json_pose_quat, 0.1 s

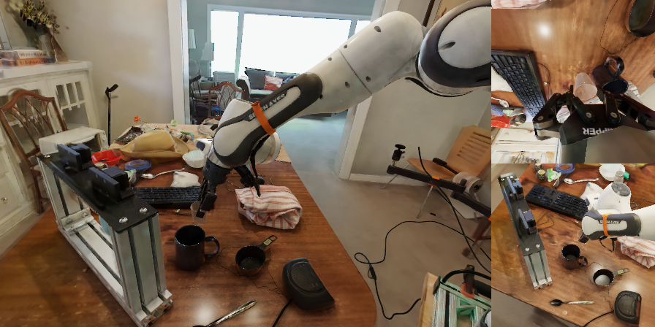R 699 89 117, 21 26 -94, -76 66 1, 54. Camera 240 495 572, 54 -72 -44, -77 -63 8
{"arm": {"position": [0.699, 0.089, 0.117], "rotation": [0.152, -0.409, 0.897, 0.073], "gripper": 0.054}}

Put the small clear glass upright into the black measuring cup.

{"arm": {"position": [0.640, 0.071, 0.121], "rotation": [0.153, -0.414, 0.894, 0.074], "gripper": 0.030}}
